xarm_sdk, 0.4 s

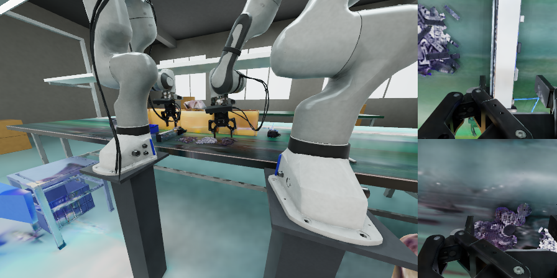R 280 -4 44, 1 -12 -99, -7 99 -12, 88. L 351 381 80, -1 0 -100, -2 100 0, 61. Camera -377 -154 225, 91 32 -27, 34 -94 0
right.set_servo_cartesian([279.9, -3.8, 44.2, -173.1, 0.0, -176.0])
right.set_gripper_position(850)
left.set_servo_cartesian([351.2, 381.2, 79.5, 179.8, -0.3, -178.6])
left.set_gripper_position(591)

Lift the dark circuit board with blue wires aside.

right.set_servo_cartesian([282.7, -5.3, 32.8, -173.2, -0.1, -176.0])
left.set_servo_cartesian([354.6, 380.4, 67.9, 179.8, -0.3, -178.6])
left.set_gripper_position(597)
